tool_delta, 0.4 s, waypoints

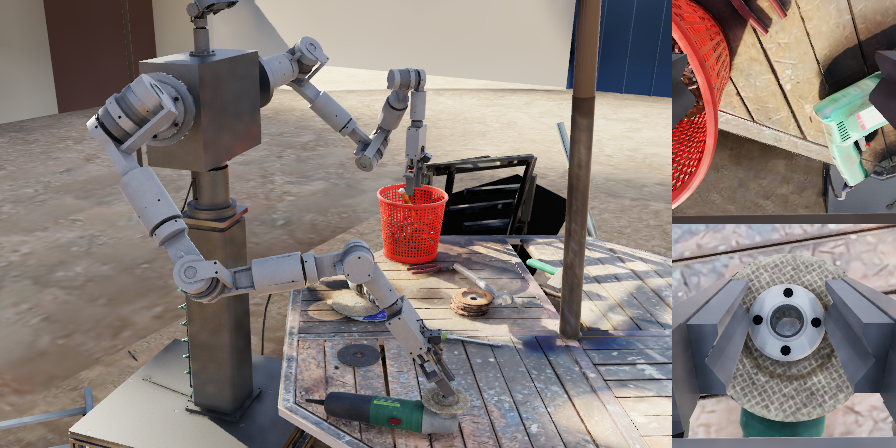R 235 825 1286, 56 82 -6, -15 3 -99, 35. L 242 661 2120, -2 100 -3, -36 -3 -93, 74. Camera 948, 0 34 94, 100 0 0

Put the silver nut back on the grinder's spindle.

R496500504499498501495 L500500500500500500500
